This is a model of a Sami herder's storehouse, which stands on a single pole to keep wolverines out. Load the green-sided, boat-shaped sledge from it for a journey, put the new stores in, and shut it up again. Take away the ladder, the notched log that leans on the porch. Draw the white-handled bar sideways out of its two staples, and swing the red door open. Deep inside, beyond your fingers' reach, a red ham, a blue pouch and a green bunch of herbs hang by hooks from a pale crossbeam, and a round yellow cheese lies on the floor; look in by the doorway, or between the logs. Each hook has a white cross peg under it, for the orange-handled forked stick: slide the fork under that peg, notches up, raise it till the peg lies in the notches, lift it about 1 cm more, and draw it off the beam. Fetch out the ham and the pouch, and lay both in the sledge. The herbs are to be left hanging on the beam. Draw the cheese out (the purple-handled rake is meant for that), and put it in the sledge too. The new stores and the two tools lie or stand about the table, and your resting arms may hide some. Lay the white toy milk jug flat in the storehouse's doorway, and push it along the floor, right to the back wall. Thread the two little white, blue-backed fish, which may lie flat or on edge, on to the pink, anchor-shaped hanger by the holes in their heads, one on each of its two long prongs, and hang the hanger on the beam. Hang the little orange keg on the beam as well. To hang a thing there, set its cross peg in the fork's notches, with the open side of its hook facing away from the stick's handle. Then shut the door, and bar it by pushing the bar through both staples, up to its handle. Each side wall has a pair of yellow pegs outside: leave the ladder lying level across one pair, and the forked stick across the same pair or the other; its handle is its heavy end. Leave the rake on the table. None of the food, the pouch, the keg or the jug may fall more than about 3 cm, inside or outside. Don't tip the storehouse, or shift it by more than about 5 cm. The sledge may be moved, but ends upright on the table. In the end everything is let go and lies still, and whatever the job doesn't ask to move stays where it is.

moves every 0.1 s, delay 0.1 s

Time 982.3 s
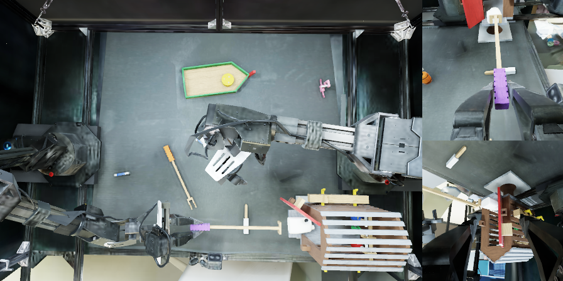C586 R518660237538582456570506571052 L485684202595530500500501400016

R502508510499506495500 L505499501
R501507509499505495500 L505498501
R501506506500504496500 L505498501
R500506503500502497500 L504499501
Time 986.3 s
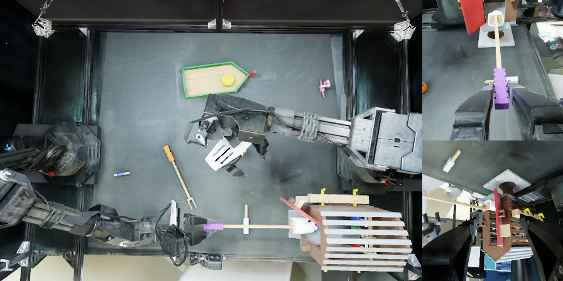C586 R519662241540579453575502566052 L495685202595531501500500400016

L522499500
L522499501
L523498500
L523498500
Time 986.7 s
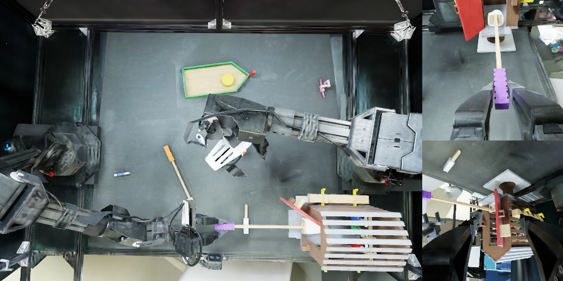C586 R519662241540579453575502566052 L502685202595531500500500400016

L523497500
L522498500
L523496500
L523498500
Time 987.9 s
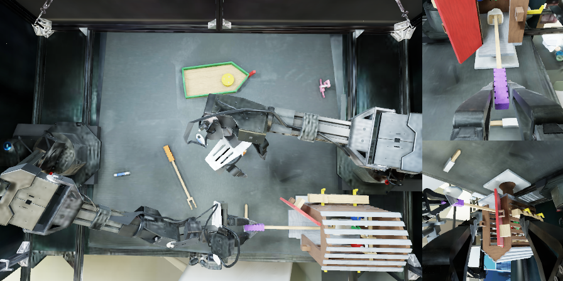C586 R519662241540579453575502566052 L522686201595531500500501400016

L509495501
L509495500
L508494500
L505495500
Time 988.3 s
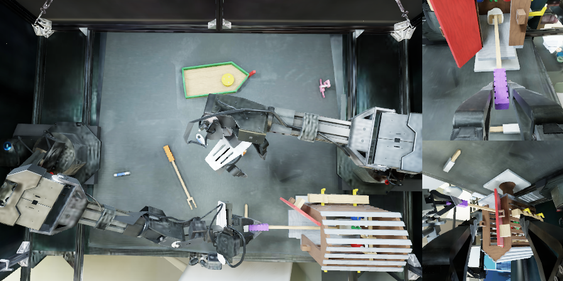C586 R519662241540579453575502566052 L524686201595531500500501400016

L503495500
L502495500
L502494501
L502494501
L502494501
L502494501
L502494501
L497495501500500498490
L493495502
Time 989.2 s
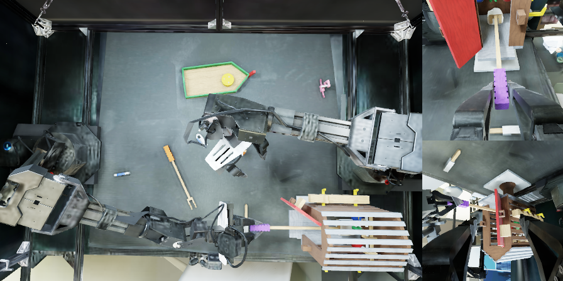C586 R519662241540579453575502566052 L525686201595531500500500400016

L481498503
L470498501500500498490
L460494499
L454491495
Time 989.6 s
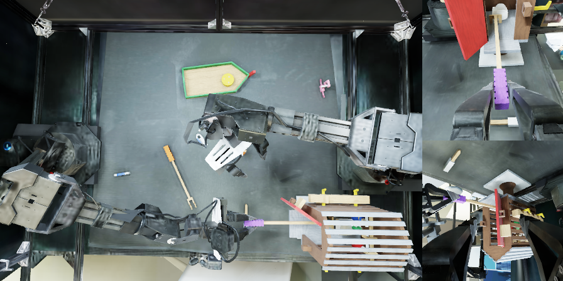C586 R519662241540579453575502566052 L521687204595531502501501400016

L461491494
L461492495
L458494498
L455493498
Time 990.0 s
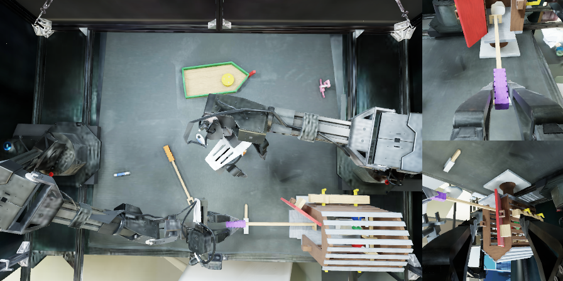C586 R519662241540579453575502566052 L507686203596529501501502400016

L453496496
L452500496
L454503496
L457509494499501499490
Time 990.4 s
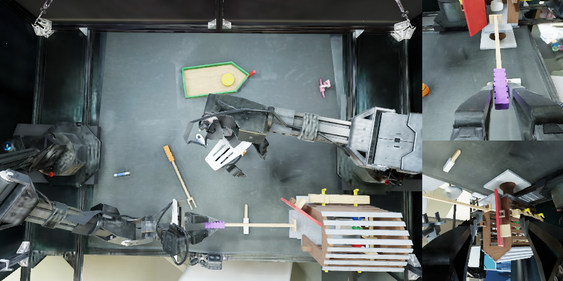C586 R519662241540579453575502566052 L493685203596529501501502400016

L458515493
L459520493
L459522493
L459525493501500500490
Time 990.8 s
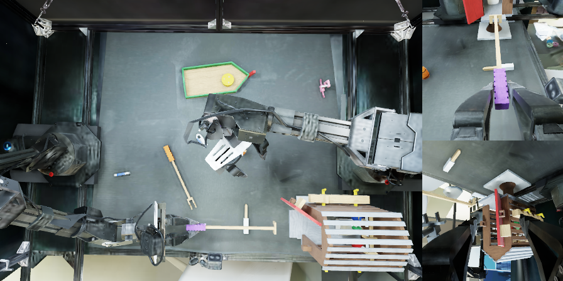C586 R519662241540579453575502566052 L482687201596527500500500400016

L459528494
L458528494502501500490
L458528495
L459527495
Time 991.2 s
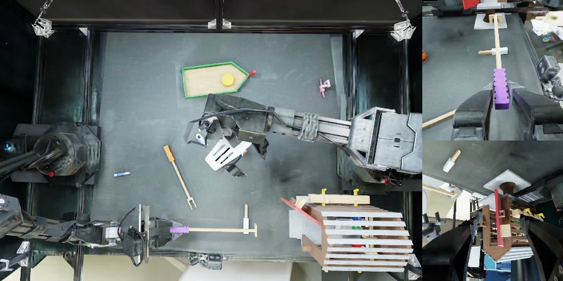C586 R519662241540579453575502566052 L468695197597526500501499400016

L459528496503501500490
L459527497
L460526499
L471518502
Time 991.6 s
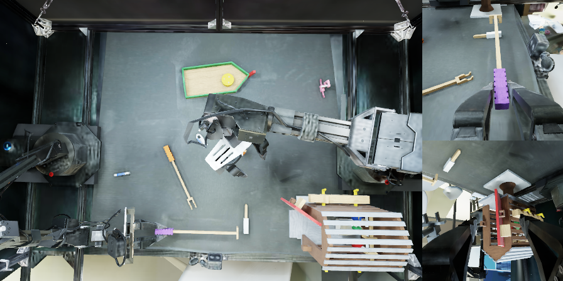C586 R519662241540579453575502566052 L456702193597525500500499400016

L477517504
L480518506
L480519505503500499490
L483515504
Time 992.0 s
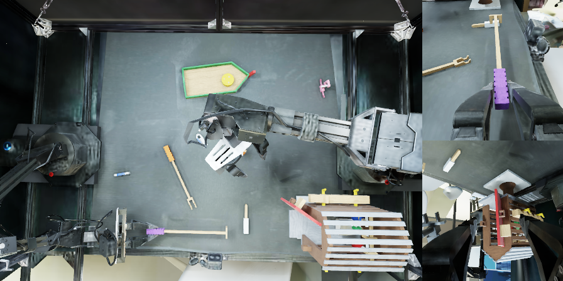C586 R519662241540579453575502566052 L450707192597525500500499400016

L490513505
L494512505
L496512505
L496511504
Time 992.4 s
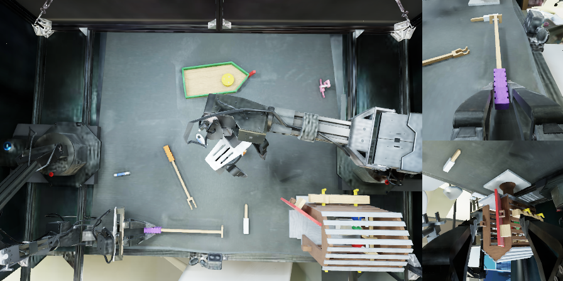C586 R519662241540579453575502566052 L447711192597524500500500400016

L496508504
L496508504
L496509504
L496508505
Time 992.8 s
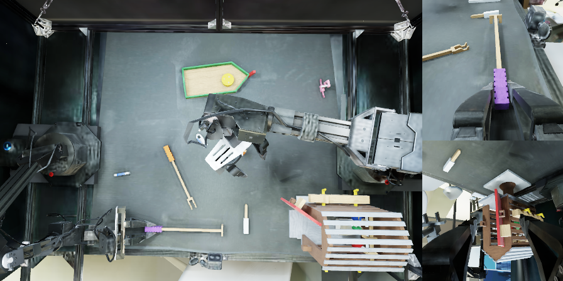C586 R519662241540579453575502566052 L447714192597524500500500400016

L496505505
L496503504
L496502505
L496502504
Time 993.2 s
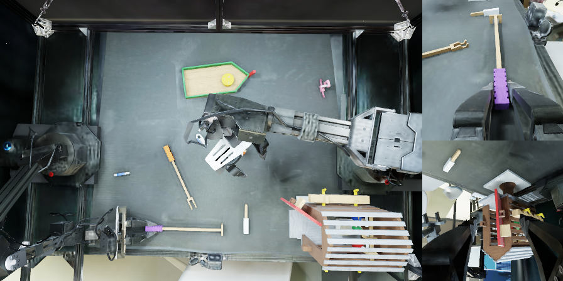C586 R519662241540579453575502566052 L447715192597524500500500400016

L496502505
L496502505
L496502505
L496502505
L496502505
L496501505
L498501504
L499501504
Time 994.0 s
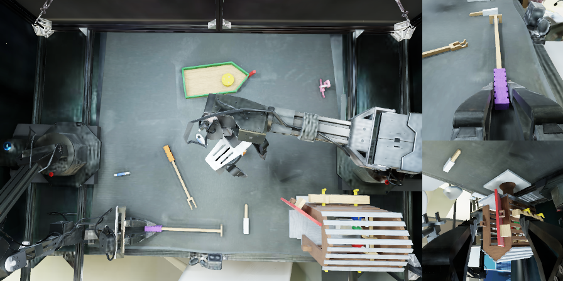C586 R519662241540579453575502566052 L446715192597524500499500400016

L499501504
L499501504
L499501503
L499501503
L499501504
L499500503
L499501503
L499501504
L499501504
L499500504
L499500504
L500500502
L500500502
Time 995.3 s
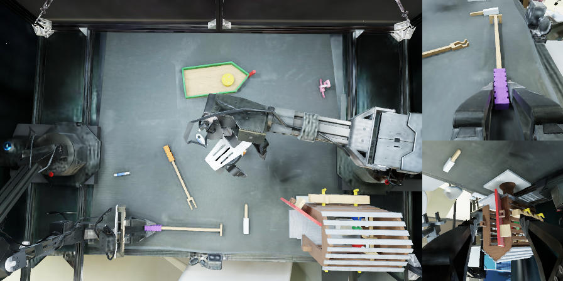C586 R519662241540579453575502566052 L446716193597524500499501400016

hold
R504502504501499502493 L500500501500500500521
R509504508501497505493 L500500502500500500521
R518507517503493509500 L500500502500499500517
R525507525504491512500 L500500502
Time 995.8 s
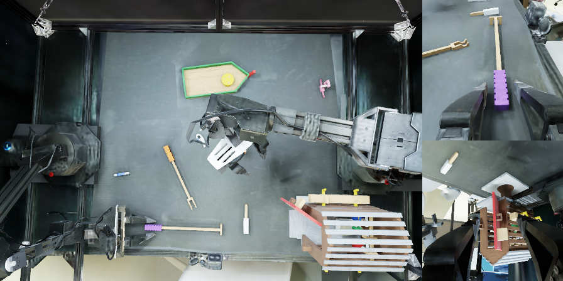C586 R521664242539580455573503568046 L446716193597524500500501400034

R522505521504493510500
R523506522504493510500 L498498501
R526508524505491512500 L497495501
R522506520504492511500 L498494500
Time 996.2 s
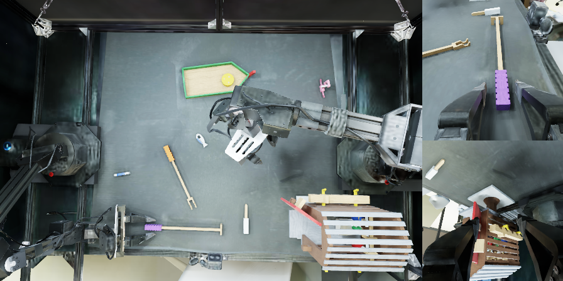C586 R528667249534585460566509575046 L446716193597524501500501400035

R524508522504492510500 L497492499
R526510524505491511500 L497490500
R523509521504492510500 L497491500
R523509523505492511500 L497489499
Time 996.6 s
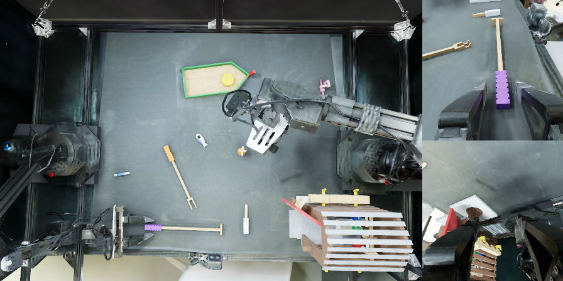C586 R537671258524592469554514583046 L445714193597524501500501400035

R526511525505491512500 L496488499
R522510521504492509500 L496489499
R523510522504492510500 L496490499
R526513523504490511500 L497490500
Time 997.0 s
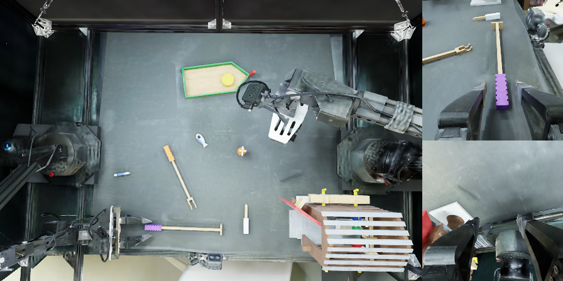C586 R545674266514596475543516589046 L444711193597523501500501400035

R522510520504493510500 L497492501
R523511522504493509500 L498493500
R526513523504490510500 L498494499
R522511520504493509500 L498494499
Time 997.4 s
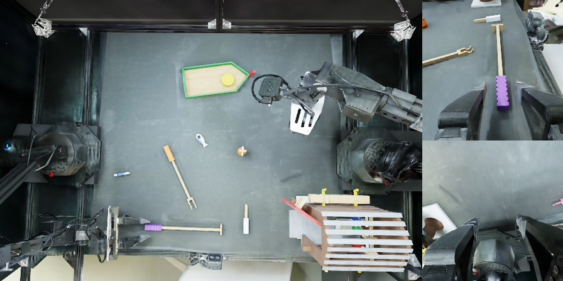C586 R553677274504598481531517594046 L443709193597523501501501400035

R523512522504493510500 L498495499
R525514523504491511500 L498495499
R522513520503493509500 L498496499
R523512521503493509500 L499497500
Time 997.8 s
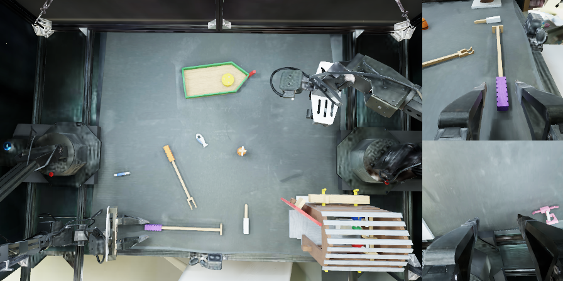C586 R561681282492599486518515597046 L443708193597523501501501400035

R524514521503491510500 L499497499
R521513518502494509500 L499497499
R522513520502494509500 L500497500
R524514520503491511500 L500497499
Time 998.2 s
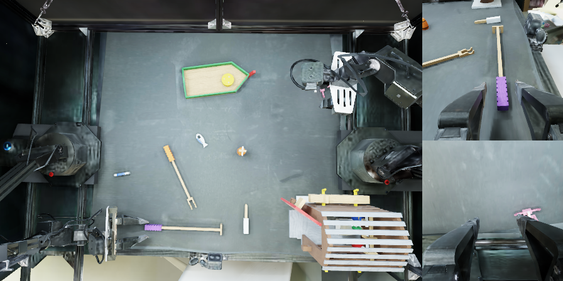C586 R569684290482598489506512599046 L442708193597523501501501400035

R519512516502494509500 L500497499
R519512516501496508500 L500497499
R517512514501493508500 L500497499
R519513515500494508500 L500497499
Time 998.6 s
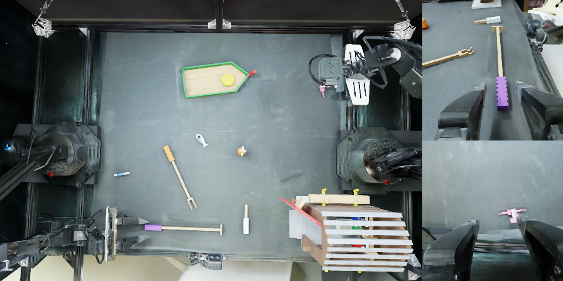C586 R576687297471595492494507600046 L442708193597524501501501400035

R516513513500496507500
R512512509499497506500
R509511506498497505500
R508510504498498504500
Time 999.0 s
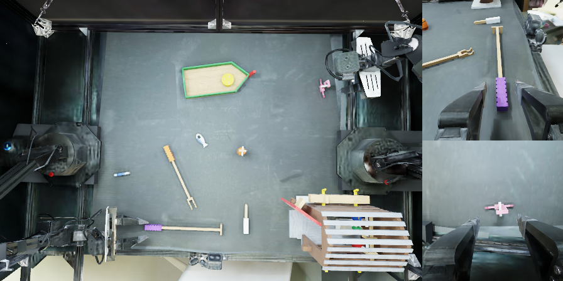C586 R581689303465593493487503599046 L442708193597524501500501400035

R506509503498498504500
R505508502498498503500
R505508502498498503500
R504508502498498503500
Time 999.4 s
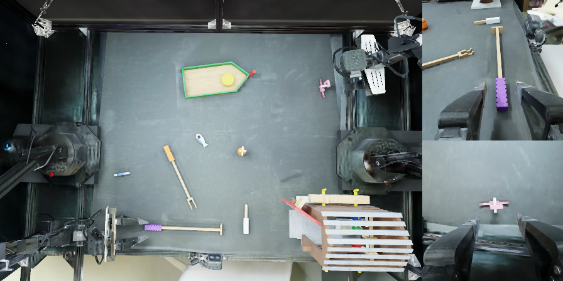C586 R584691305461592493484501599046 L442707193597524500500501400035

R504507502498499503500
R501505500498500502500
R500505499
R499504498
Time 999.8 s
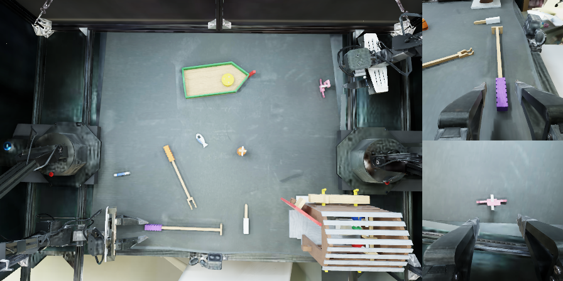C586 R586692307458591493482499598046 L442707193597524500500501400035

R499505498
R499504498
R499504498
R499504498
R499504498
R499504498
R499504498
R499502499
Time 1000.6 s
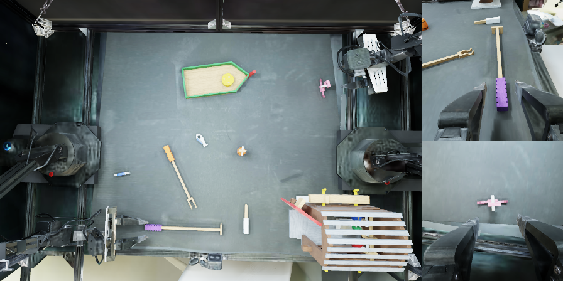C586 R585692306458590492483501598046 L442707193597524500500501400035

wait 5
R499504499
R498507499
R496514498
R495520497
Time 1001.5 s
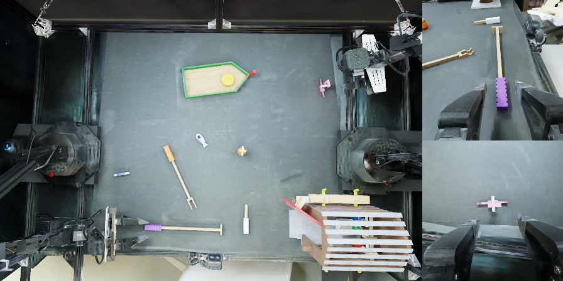C586 R585694306458590492483501599046 L442707193597524500500501400035

R495515497
R494514497
R494514497
R495513497
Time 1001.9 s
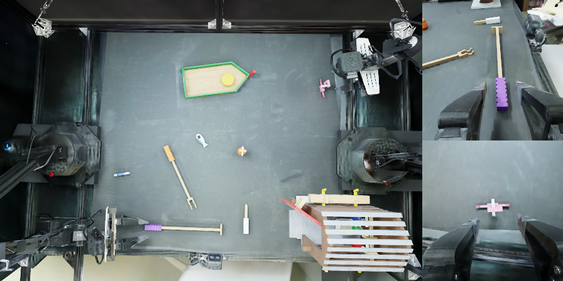C586 R584699306458590492483501599046 L442707193597524500500501400035

R495511497
R495510496
R495509496
R495509496
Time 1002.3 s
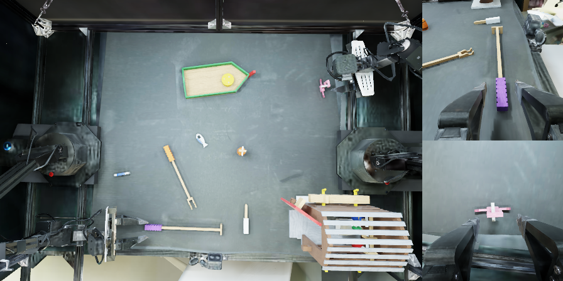C586 R583702306458590492484501599046 L442707193597524500500501400035

R496509496
R496509496
R497506497
R497504497
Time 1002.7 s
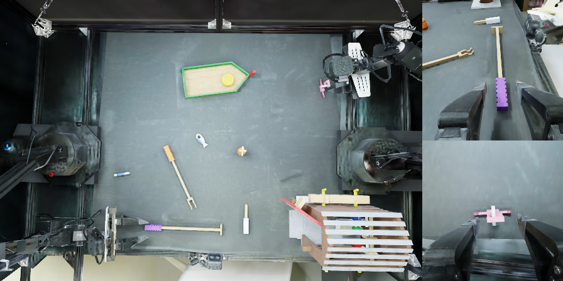C586 R582705306458590492484501599046 L442707193597524500500501400035

R498502497
R498502496
R499502496
R499501497
R498501496
R498501497
R499501497
R499501497
R499501497
R499501496
R499501497
R499501497
R499501497
R499501497
R499501497
R499501497
R499501497
R499501497
R499501497
R499501497
R499501497
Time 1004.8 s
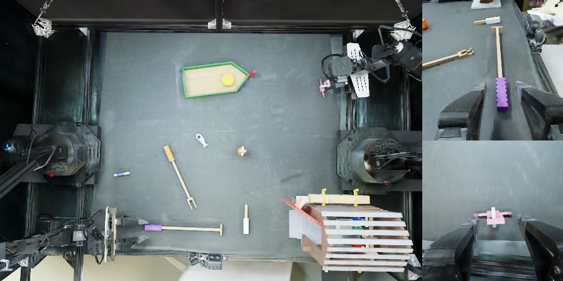C586 R582705306458590492483501599046 L442707193597524500500501400035

R499501498
hold
hold
hold
R500500499500499500460 L501500497501502503507
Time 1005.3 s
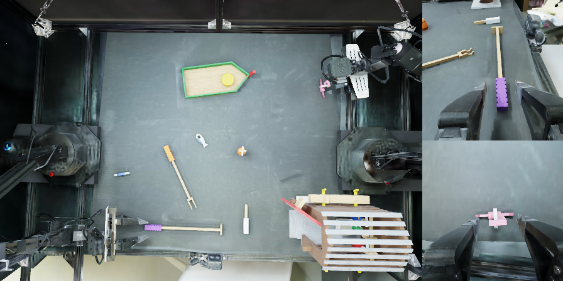C586 R581705306458590491483501599046 L442707193597524500500501400035

R501500499500499500460 L504499493502504505507
R500500499499499500468 L509494486503508509500
R500500500499500500480 L513491481504511513500
R500500500500500500480 L515486476505515513500
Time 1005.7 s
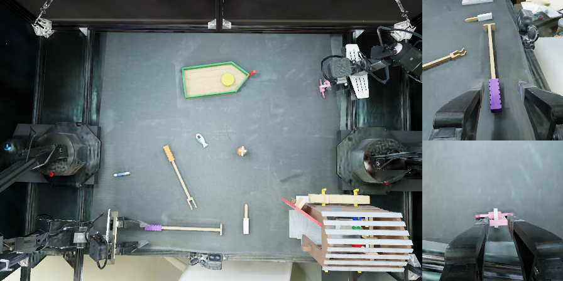C586 R581705305458590491482502598020 L443706190595531495493504400042

R500500501500500500480 L515483473506518511500
L515480471506519507500
L514479471506520505500
R500494501 L514478473507520503500
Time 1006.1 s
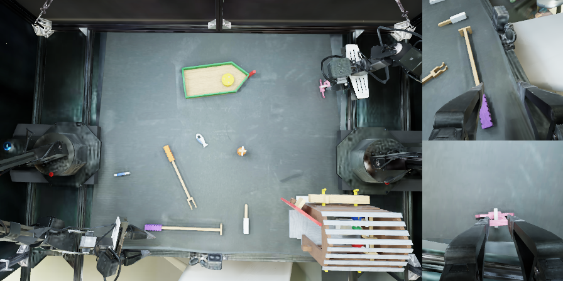C586 R581706305458590491482502598020 L448702183587545479471512405042

R500488501 L514477475507520502500
R499476501 L513477478508520500500
R497466502 L512477480508520499500
R485466497 L512479483508518497500
